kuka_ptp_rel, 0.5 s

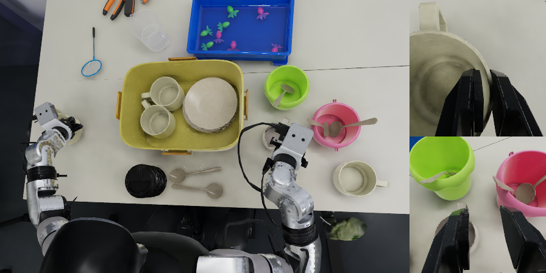R joints -4 -44 -21 -33 92 54 -63, 273 -285 150, 72 -29 -63, -40 -92 -2, 33. L joints -38 55 -9 37 -64 46 11, 343 379 61, 57 25 -78, 41 -91 1, 9. Camera 149 -200 874, 16 18 -97, 1 -98 -18

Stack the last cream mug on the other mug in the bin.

R: PTP_REL {A1 7.32, A2 2.75, A3 -5.87, A4 3.58, A5 -5.37, A6 -3.05, A7 4.75}
R: GRIP(34.0)
L: PTP_REL {A1 0.93, A2 2.07, A3 2.00, A4 -4.22, A5 -2.55, A6 3.33, A7 2.41}
L: GRIP(0.0)
